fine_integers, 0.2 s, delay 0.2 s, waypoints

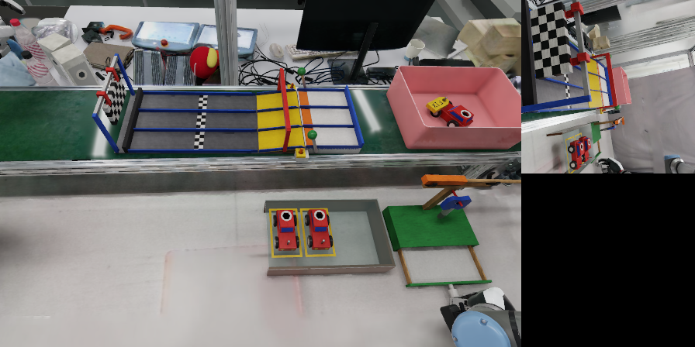R 252 -600 13, 43 21 -88, -2 -97 -24, 0, tips -21 131 184, -19 145 187, -17 126 121, -38 126 106, -58 118 91. L 772 412 476, 5 -99 15, 100 5 0, 55, tips 6 101 198, 2 170 198, 8 123 121, 30 123 107, 51 116 93. Camera 183 -26 823, 52 -8 -85, -7 -100 5
25192,-59963,1324,-28390,1074,-6368,0,-2119,13118,18361,-1947,14506,18705,-1671,12603,12130,-3812,12560,10637,-5829,11841,9068,77161,41185,47613,10584,11175,-12431,5544,601,10070,19779,223,16990,19846,754,12349,12073,2987,12308,10716,5103,11599,9277

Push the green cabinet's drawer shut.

28617,-60042,1321,-28441,909,-6242,0,-2118,13109,18369,-1945,14419,18648,-1664,12609,12119,-3806,12564,10628,-5830,11840,9069,77157,41161,47611,10691,11221,-12404,5848,605,10097,19771,261,16811,19809,754,12349,12072,2983,12312,10707,5102,11600,9276
